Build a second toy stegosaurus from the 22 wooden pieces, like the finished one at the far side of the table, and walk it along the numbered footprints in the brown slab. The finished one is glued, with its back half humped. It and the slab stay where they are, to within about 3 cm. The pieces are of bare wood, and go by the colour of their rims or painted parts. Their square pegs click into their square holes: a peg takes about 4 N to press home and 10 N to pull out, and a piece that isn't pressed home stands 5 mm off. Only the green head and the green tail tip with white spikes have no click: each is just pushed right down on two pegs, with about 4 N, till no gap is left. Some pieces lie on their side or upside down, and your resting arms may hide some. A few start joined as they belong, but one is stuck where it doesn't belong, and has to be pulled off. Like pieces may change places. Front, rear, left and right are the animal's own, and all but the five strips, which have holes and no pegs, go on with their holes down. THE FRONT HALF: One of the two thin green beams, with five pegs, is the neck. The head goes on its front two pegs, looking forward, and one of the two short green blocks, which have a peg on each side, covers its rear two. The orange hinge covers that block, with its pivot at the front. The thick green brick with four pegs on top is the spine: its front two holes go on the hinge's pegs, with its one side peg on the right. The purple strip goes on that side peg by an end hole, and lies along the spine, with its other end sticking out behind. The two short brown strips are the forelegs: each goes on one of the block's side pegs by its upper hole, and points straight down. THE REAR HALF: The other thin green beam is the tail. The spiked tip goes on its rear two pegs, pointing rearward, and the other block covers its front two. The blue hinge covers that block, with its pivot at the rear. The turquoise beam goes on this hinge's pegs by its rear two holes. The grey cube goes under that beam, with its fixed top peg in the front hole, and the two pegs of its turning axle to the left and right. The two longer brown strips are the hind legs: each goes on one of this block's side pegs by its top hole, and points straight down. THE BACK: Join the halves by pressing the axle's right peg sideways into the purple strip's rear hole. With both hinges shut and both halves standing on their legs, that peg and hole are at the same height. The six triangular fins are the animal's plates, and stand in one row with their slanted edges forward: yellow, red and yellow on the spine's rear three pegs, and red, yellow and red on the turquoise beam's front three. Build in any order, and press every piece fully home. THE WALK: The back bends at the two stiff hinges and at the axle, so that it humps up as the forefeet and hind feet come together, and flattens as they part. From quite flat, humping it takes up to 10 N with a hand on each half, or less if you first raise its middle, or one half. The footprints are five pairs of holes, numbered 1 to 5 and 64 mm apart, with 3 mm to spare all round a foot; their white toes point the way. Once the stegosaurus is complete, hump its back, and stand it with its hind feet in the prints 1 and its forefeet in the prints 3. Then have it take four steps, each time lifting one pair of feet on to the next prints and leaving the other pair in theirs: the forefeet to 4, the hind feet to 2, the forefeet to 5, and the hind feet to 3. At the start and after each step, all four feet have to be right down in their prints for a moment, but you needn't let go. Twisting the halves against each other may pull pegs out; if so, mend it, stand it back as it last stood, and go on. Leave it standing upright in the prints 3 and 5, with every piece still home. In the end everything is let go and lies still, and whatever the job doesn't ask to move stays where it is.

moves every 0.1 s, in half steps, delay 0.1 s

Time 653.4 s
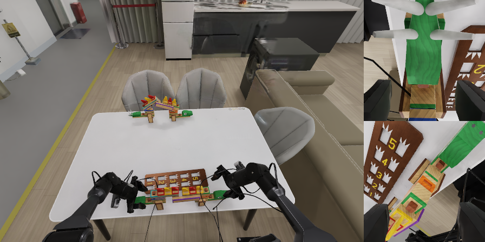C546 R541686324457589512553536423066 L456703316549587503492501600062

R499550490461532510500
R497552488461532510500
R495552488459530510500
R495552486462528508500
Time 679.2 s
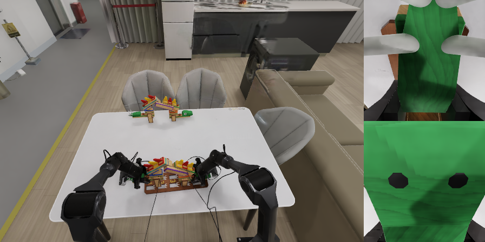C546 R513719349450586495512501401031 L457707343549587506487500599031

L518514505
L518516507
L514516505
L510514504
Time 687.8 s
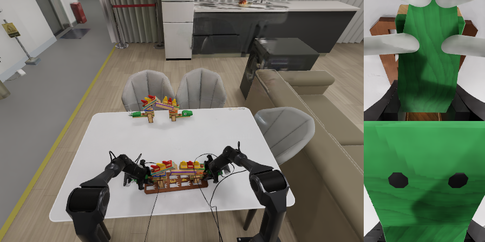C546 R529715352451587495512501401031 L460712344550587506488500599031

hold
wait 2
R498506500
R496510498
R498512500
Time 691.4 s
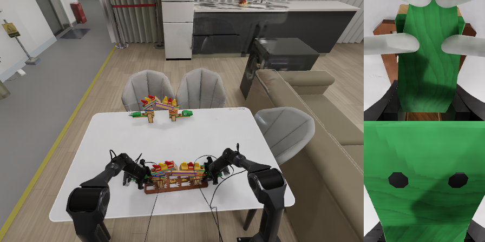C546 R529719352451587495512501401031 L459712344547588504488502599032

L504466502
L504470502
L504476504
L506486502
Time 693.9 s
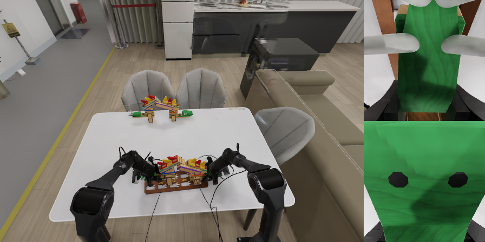C546 R529719352451587495512501401031 L472707345550587505488502599032

L512508505
L512508505
L514508505
L514508505
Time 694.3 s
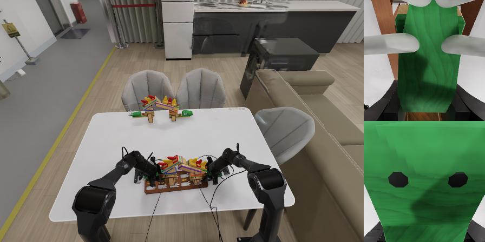C546 R529719352451587495512501401031 L474708345550587505488502599032

L510508504
L504506504
L502504504
L500504504
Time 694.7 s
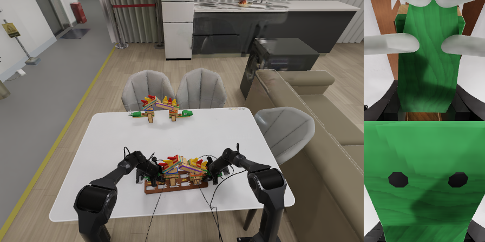C546 R529719352451587495512501401031 L476708345550587505488502599032

L500504504
L500504504
L500504504
hold
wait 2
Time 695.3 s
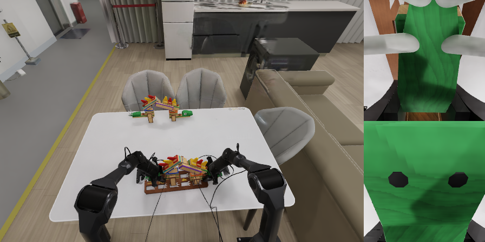C546 R529719352451587495512501401031 L476708346549587505488501599032

hold
L496502502
L494506500502500502490
L496506500
L496508500
L496510500
L496514498
L496518498
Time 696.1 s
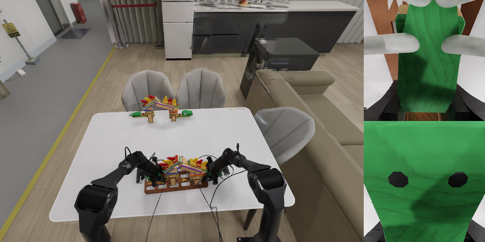C546 R529719352451587495512501401031 L476709346549587505488501599032

L496520498
L498520496
L498518496
L498514496
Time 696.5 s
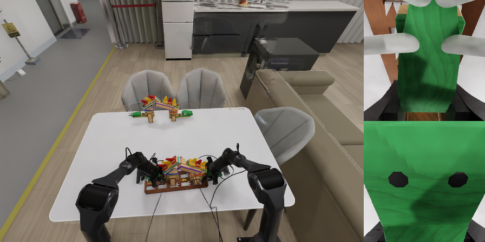C546 R529719352451587495512501401031 L475711346548588505488501599032

L498510496
L500506498
L500504498
L498504496
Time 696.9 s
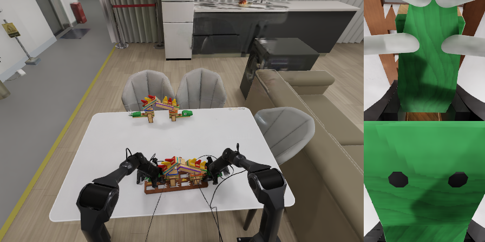C546 R529719352451587495512501401031 L475712346548587505488500599032

L498504496
L498504496
L498504496
L498504498
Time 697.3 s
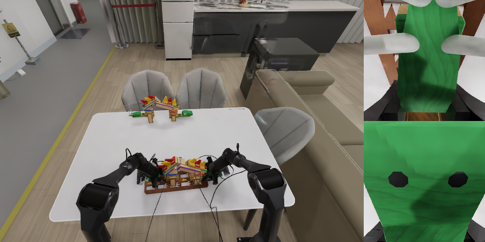C546 R529719352451587495512501401031 L476712346549587506488500599031

L498502498
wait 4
L500504498
L500508500500502502490
L500508500
L500506498
L500506498
L500506498
L500506498
L500506498
L500506498
L500506498
L500504498
L500504500
L500504498
L500504498
L500504500
L500504498
L500504498
R500502500500500500535 L500504498500502500535
R500502500500500500535 L498502498500502502535
R504494502500500500528 L494494500500500502528
R508478502500500502509 L490474501500498498509
R514466505 L488462501
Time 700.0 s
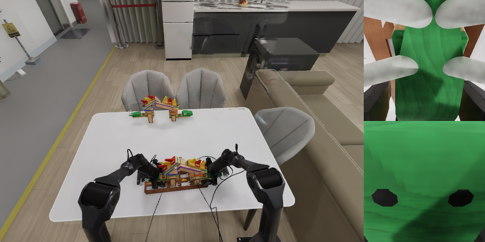C546 R529721351452587495513501401064 L475715346546589505490499599065

R520456505 L486452501
R524446507 L482444501
R524440509 L480440503
R524438509 L480438503
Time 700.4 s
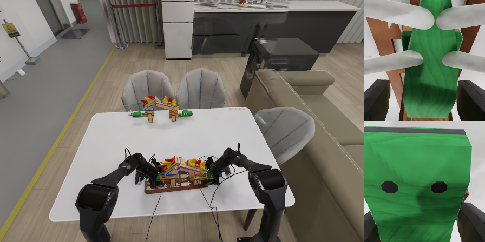C546 R531718351452587493513500401065 L473711345546589505490500600065

R524438509 L480438501
R526438509 L480440501
R526438509 L482442501
R524440507 L480432501500496496500
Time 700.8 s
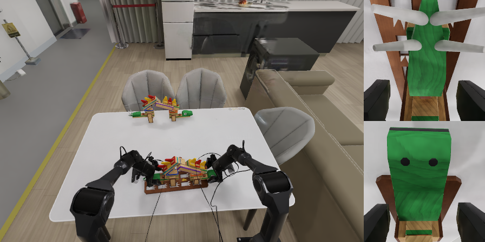C546 R535712351452587493513500401065 L470705345546588505490500600065

R524442507 L480422501500496494500
R524434507504506502500 L480420499500496494500
R526426509506506502500 L480424497500496494500
R526426509508508502500 L482434495
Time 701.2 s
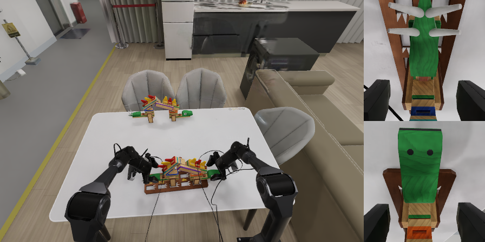C546 R538705352452587495513501401065 L467697345547588505490500599065

R524428507508508502500 L484442495
R520442505506506502500 L490454497
R516452505506506502500 L494466500
R514458505506506502500 L496472500
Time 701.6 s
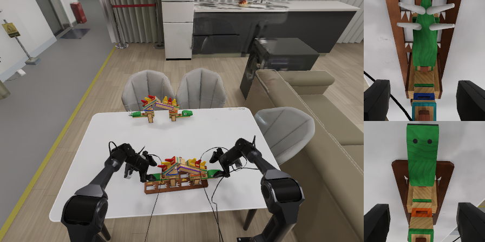C546 R540698352452587498511504401065 L465693344547588505490500599065

R512464507504506502500 L496474502
R510470506502506502500 L498474500
R508474506 L498474500
R506476506 L500478500
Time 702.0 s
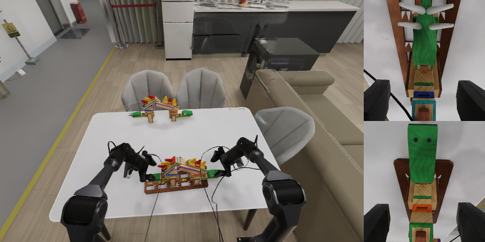C546 R541697352452588499511504401065 L465691344548588505489500599065

R506476506 L500486502
R506476506 L502492502
R504480504 L502496500
R502488502
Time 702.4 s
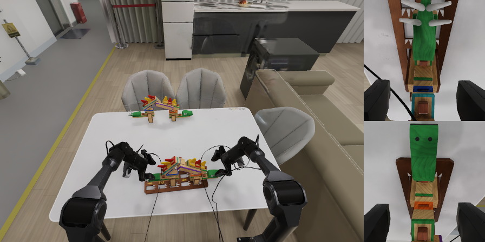C546 R542695353451587500509505401065 L464690345548587506488500599065

R500494500
hold
hold
hold
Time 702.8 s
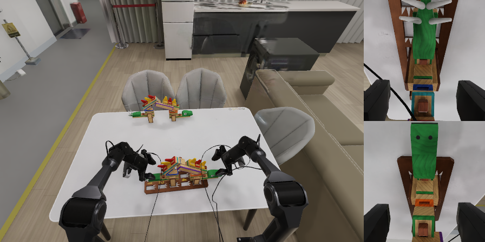C546 R542694353451587500509505401065 L465689345549587506488500599065

hold
hold
hold
hold
